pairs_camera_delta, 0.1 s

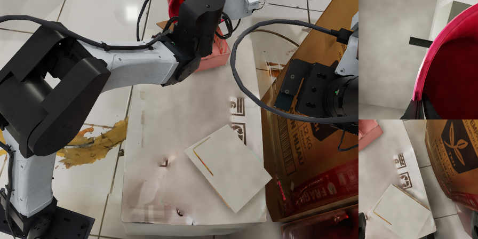R 209 -29 473, 6 -6 100, 94 33 -3, 98. L 61 -300 643, 15 -90 42, 12 43 89, 3. Camera 1049, 10 -41 -91

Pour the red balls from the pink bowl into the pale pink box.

L: position x=+11 y=+23 z=-4 rotation rx=+7.6 ry=-5.7 rz=+2.2 grip=-3
